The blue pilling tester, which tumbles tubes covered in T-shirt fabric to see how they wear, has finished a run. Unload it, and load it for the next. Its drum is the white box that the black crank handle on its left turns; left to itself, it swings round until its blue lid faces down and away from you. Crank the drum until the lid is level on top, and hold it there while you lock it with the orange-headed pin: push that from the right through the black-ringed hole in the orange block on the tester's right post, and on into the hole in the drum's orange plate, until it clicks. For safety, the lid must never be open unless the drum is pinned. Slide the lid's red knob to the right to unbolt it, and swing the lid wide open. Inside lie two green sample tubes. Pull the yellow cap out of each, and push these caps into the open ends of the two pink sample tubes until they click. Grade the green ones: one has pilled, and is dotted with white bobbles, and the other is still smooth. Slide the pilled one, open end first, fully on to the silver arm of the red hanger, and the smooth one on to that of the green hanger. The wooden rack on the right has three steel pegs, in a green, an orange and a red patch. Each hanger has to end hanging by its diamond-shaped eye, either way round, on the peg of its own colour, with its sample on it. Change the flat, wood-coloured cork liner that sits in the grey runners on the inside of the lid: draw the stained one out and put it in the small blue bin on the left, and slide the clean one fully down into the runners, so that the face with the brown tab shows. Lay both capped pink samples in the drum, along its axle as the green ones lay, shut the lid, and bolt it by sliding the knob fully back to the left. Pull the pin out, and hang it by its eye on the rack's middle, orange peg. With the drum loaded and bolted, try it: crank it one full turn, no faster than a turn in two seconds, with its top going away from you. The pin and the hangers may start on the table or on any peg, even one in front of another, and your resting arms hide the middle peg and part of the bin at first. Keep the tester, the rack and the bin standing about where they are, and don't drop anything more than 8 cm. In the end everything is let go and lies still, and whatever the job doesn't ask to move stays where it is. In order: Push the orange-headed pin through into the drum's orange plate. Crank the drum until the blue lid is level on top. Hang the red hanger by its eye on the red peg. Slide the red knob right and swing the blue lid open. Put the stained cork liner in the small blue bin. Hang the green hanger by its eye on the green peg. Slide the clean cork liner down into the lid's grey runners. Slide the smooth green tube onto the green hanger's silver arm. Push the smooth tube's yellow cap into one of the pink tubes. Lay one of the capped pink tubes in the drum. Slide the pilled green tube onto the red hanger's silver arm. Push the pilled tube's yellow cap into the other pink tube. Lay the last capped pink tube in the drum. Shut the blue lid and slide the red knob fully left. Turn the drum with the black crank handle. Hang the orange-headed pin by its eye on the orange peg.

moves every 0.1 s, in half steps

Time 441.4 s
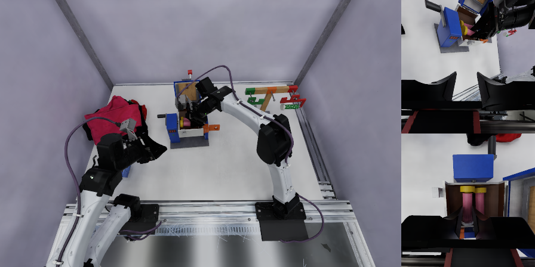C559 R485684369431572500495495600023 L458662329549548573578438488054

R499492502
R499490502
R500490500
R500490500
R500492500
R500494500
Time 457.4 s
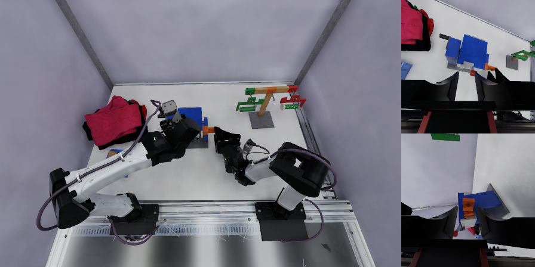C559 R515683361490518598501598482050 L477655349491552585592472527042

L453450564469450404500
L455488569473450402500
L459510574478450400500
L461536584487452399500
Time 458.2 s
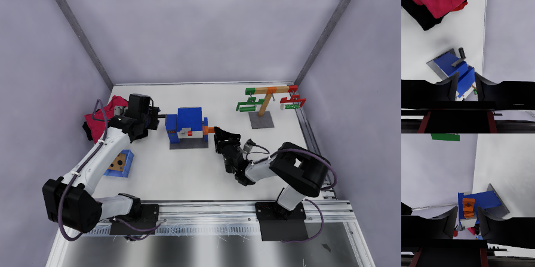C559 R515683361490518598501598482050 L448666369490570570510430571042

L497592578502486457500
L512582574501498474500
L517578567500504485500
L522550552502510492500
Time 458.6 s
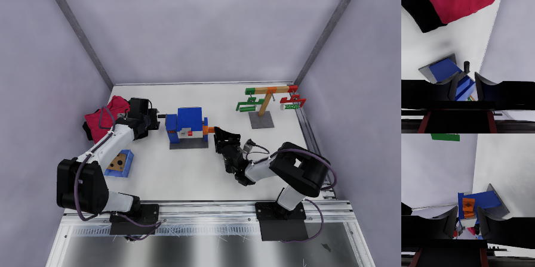C559 R515683361490518598501598482050 L445679377492574567495432574042

L523528535505512494500
L522510523504512495500
L520506518504512495500
L522508515503512497500
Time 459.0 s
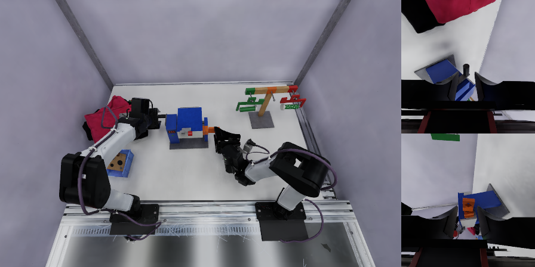C559 R515683361490518598501598482050 L446680379493573568494432573042

L520508514503510497500
L518510513501510498500
L515512507500508500500
L510510502499506502500
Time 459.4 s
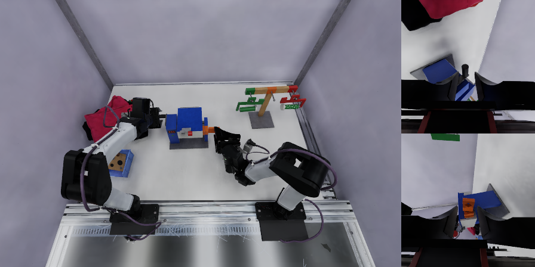C559 R515683361490518598501598482050 L447682381496572569494431572042

L504500500
L503500497
L502502496
L502502496
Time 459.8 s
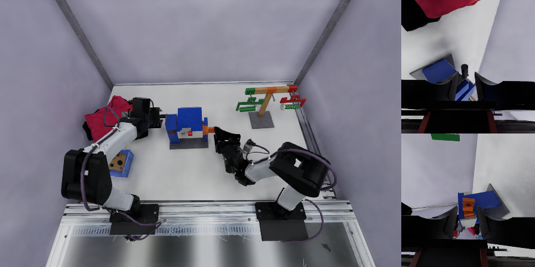C559 R515683361490518598501598482050 L448682381497572569496431572042

hold
L499508502497500501500
L499514506495500502500
L502518510493500501500
L503516508
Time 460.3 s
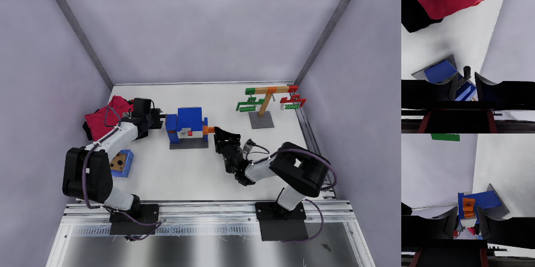C559 R515683361490518598501598482050 L448685381496574567496433574042

L503508512
L502500514498500499500
L503500517
L504500520
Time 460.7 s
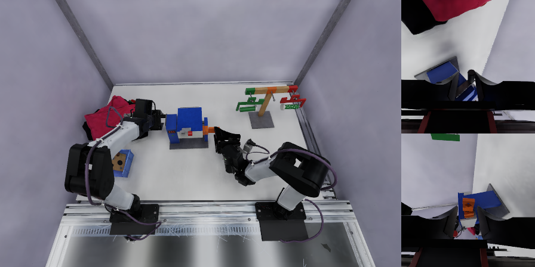C559 R515683361490518598501598482050 L448688381496576565497435576042

L504490520
L502486519
L503482517
L503482517
L504482515
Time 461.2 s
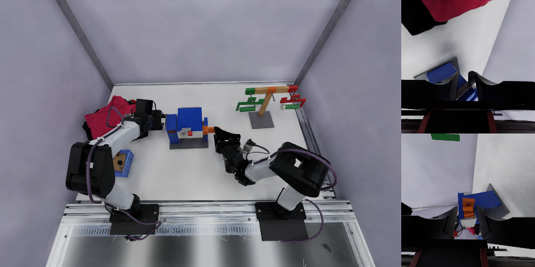C559 R515683361490518598501598482050 L448689382496576565497435576042

L501482516
L501484512
L501490507
hold
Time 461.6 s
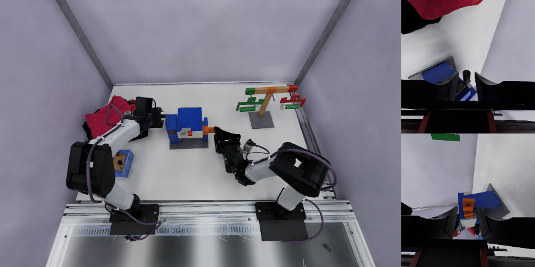C559 R515683361490518598501598482050 L448686384496575567497433574042

hold
hold
hold
R499502506497502503500 L499502497497500501460
R499504511493506506500 L501502498497500501460
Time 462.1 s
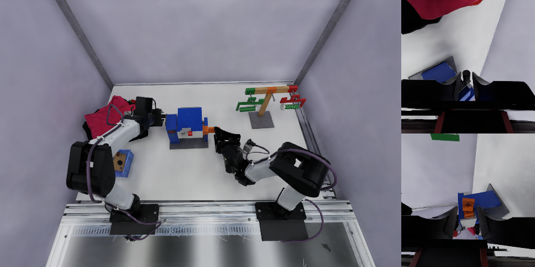C559 R515683361491519598501598481050 L448686384496575566497434575023

R499506517488508508500 L501502498497500501472
R498502523487510509500 L500500500498500499484
R496494527490510511500 L498500499500500500484
R499494522494508508500 L500500500500500500483
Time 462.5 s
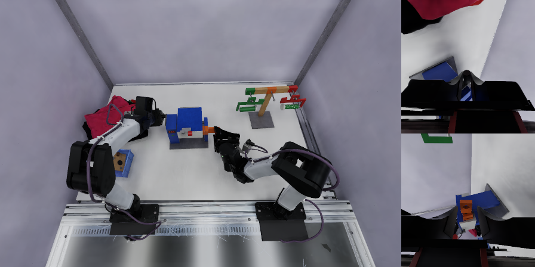C559 R515685362493524597497597475050 L448686384496575566497434575018

R501496516496506505500
R501494512
R499490513
R497484512
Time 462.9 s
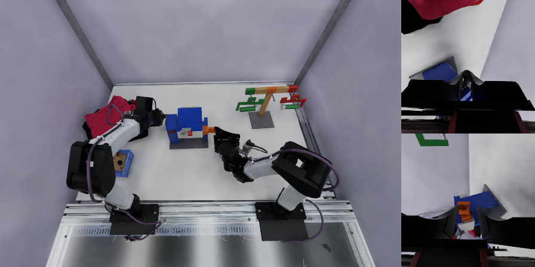C559 R515686363494527596497596473050 L448686384496575566497434575018

R496484514
R497486512
R501490507
R501496503
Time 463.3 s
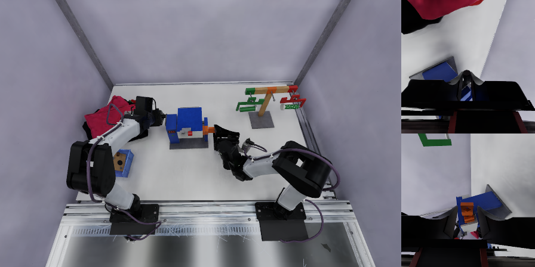C559 R515684364494526596495596474050 L448686384496575566497434575018

hold
hold
hold
R500498500500500500460
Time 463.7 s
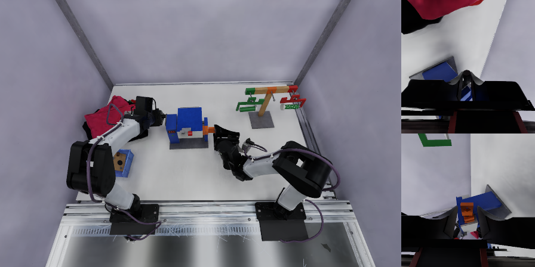C559 R515684364495526596495596474045 L448686384496575566497434575018

R500498500500500500460
R500500500500500500461
R500500500500500500472
R500500500500500500472
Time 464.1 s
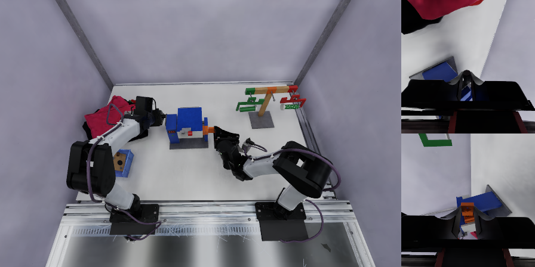C559 R515684364495526596495596474030 L448686384496575566497434575018

R500500500500500500472
R506500501502498501490
R512498499
R520500500
R525498498
R536498499502498501490
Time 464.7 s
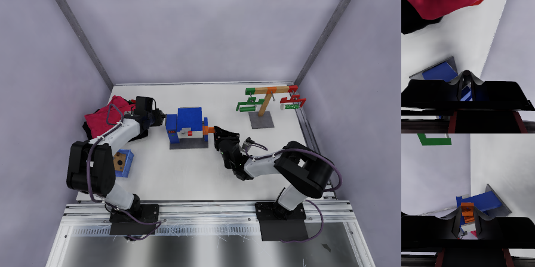C559 R515684364492527596495596473030 L448686384496575566497434575018

R547498498503498499490
R556500497
R562500500505508498490
R562502504505514498490
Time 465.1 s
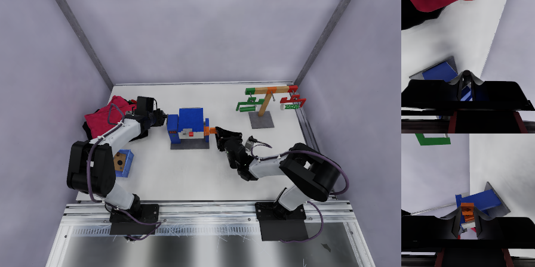C559 R517684363485528595497596472030 L450686384498575566498434575018

R563502507505518498490 L493500501
R563502507505518498490 L491500500
R556502508503516497490 L491500500
R551502508503516497490 L493500501
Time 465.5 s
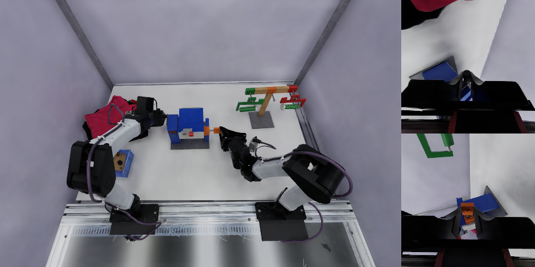C559 R522684364489527596496596472030 L450686384498575566498434575018

R543502507503514497490 L494500499
R529504500503510497490 L494500499
R517508492 L494500499
R514508493 L494500499
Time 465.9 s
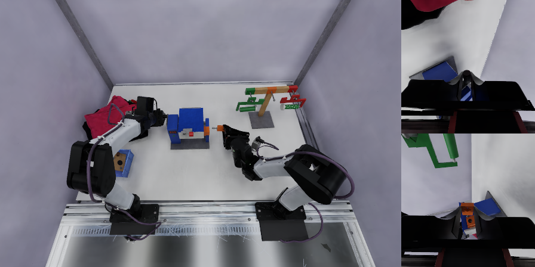C559 R525683366493526596494596474030 L450686384498575566498434575018

R512508492 L494500499
R510508492 L494500499
R510508493 L494500499
R504504495 L494500499
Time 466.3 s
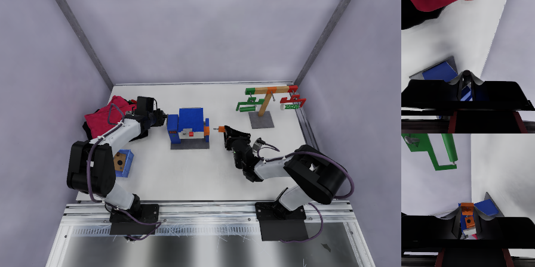C559 R527684365495526597494596474030 L450686384498575566498434575018

L494500499
L494500499
R498504499 L496500500
R498506499 L496500500
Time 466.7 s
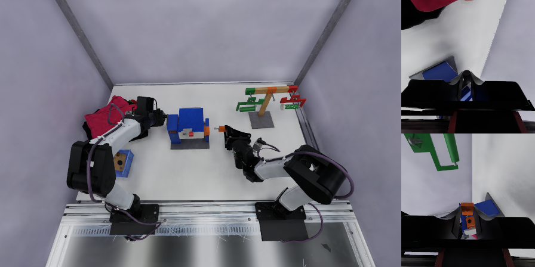C559 R527683365495524597494597475030 L450686384498575566498434575018

R498506499 L496500500
R498506499 L496500500
R500506500 L496500500
R500506500 L496500500
R500506500 L496500500
R498506499 L496500500
R498506499 L496500500
R498504499 L496502500
L496500500
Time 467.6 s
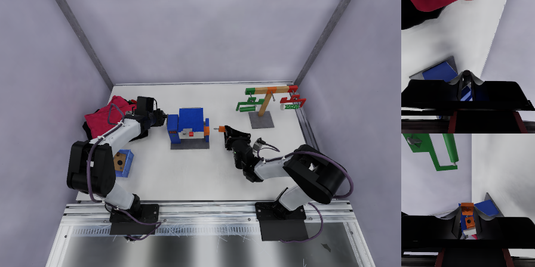C559 R527684365495525597495597475030 L450686384498575566498434575018

L496500500
L496500500
R534494503502480457490 L496512500500500500490
R567486507507464413490 L496522498501502498490
R604464517516460389490 L496534494498502499490
R615440522525460384490 L498544490494502499490
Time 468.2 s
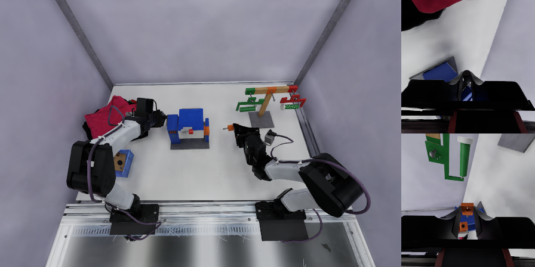C559 R540680368496522597527594480030 L450688383499575566498434575018

R605444520527462380490 L498548481489500499490
R601460516526464378490 L500552476489500499490
R597466514525470375490 L501550465489500499490
R594460515527472376490 L500548458488500501490
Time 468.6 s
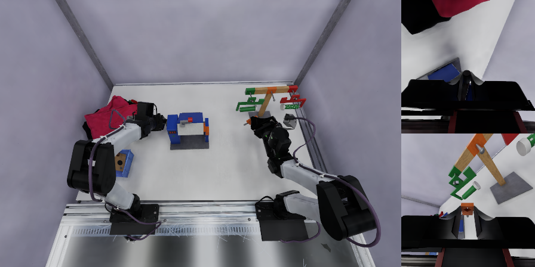C559 R560673372497513599574567493030 L449694380500577563497437577018

R592448516529478379490 L502538453491500500490
R592434520534484384490 L501522454
R581428529534488399490 L501512454
R575420539534492412490 L501504454
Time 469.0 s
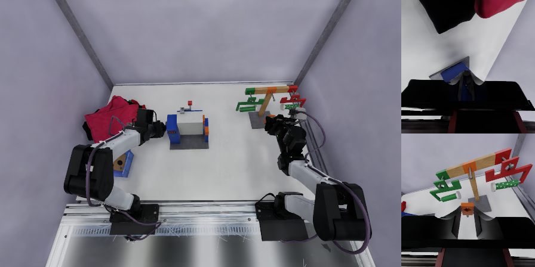C559 R577672374498508600598522500030 L449697373501579561498439579018

R541426559530492441490 L500496456505496504490
R515438573522492462490 L500490456506496505490
R497444558518490480490 L500482458508496506490
R494444537518492489490 L498478462510496507490
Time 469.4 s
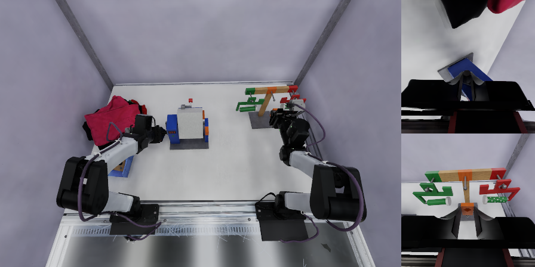C559 R582671382497507600600503503030 L450695366502578563498437578018

R494442517520494496490 L498472466513496506490
R494442513519496498490 L498468471513496506490
R494446513518496499490 L499464478513496506490
R494448513516496499490 L499462482513496506490
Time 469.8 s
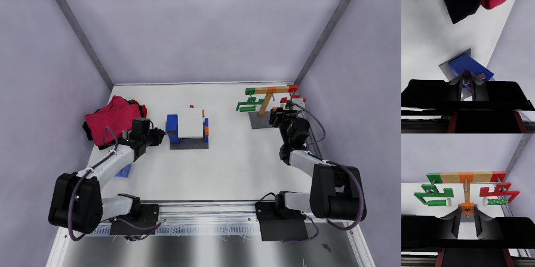C559 R581669382496505600600502504030 L450690362502573568498432573018

R495452511516496499490 L500460491515496507490
R497464507512498499490 L500456496515496505490
R497480503507498499490 L501456503515496507490
R498492499 L501458507515496507490
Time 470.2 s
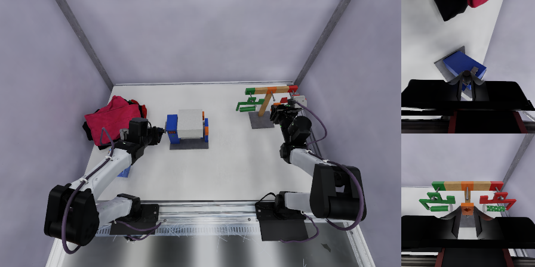C559 R581664384495498600600501505030 L450683361502568574498427568018

L501458516513496506490
L502452525515496505490
L503446537515498505490
L502438547517498506490
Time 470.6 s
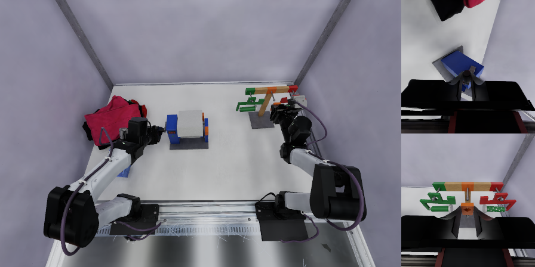C559 R581664384494498600600501506030 L449681362501567574498426567018

L504438559518498504490
L504444568516498503490
R502504501 L503460570512498503490
R502504501 L504476568507498503490
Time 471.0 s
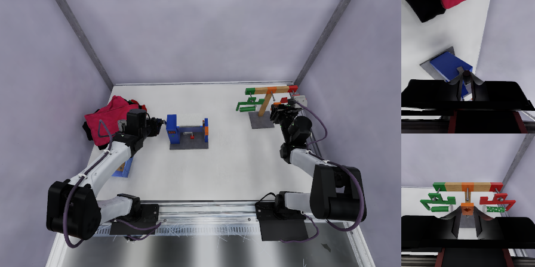C559 R581664384494498600600501506030 L449675370500563578498422563018

R500504500 L505494562
R500504500 L504504557499500502490
R500504500 L505514551495500502490
R502504501 L505522546490500502490
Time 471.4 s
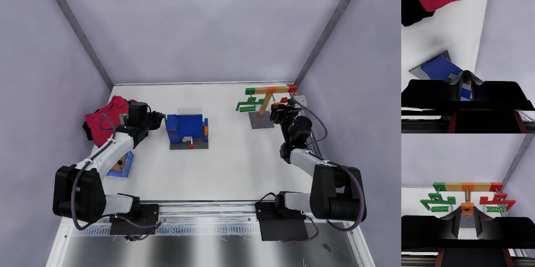C559 R581664384494498600600501506030 L449676377500564577498423564018

R500504500 L506530540488500501490
R500504500 L506534536487500500490
R500504500 L504540528486500502490
R500504500 L504544524484500501490
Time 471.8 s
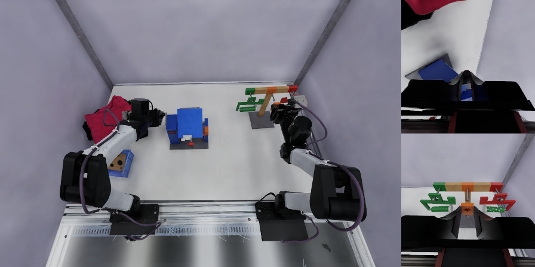C559 R581664384494498600600501506030 L449681382500568573498427568018

R500504500 L506546516484500501490
R500504500 L505548509482500501490
R500504500 L505546503484500501490
L506546496484500501490
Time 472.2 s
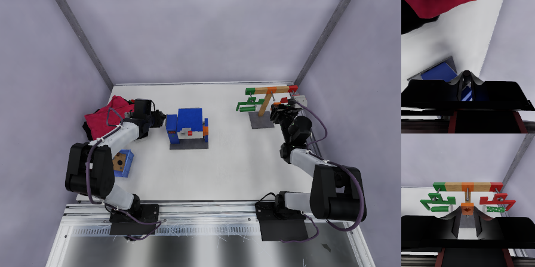C559 R581664384494498600600501506030 L449687383500573568498432573018

R500504500 L505544489484500501490
R500504500 L506544483486500502490
R500504500 L505542476488498501490
R502504501 L505542469488498501490
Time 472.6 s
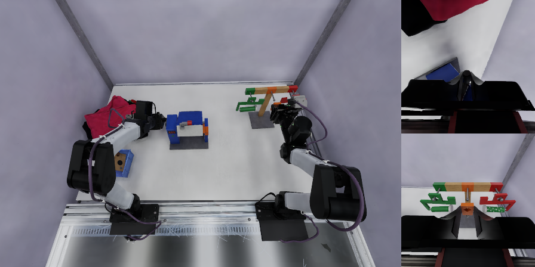C559 R581664384494498600600501506030 L449692382500577564498436576018

L506542459488498501490
R502504501 L507536452490500502490
L507522452
L505514452
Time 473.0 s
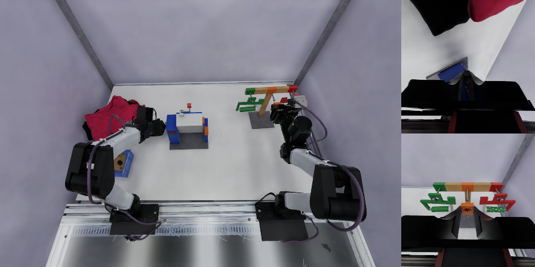C559 R581664384494498600600500506030 L449697375500580560498440580018

L506504454503498503490
L506496454505498503490
L505490460507498503490
L503484464509498504490
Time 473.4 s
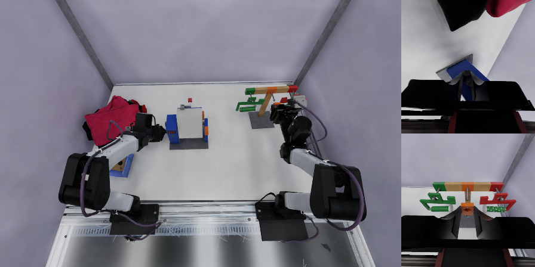C559 R581664384494498600600501506030 L449696368501579562498439579018

L504482471509498504490
L506478477509498504490
L504486486507498503490
L505492494505498504490
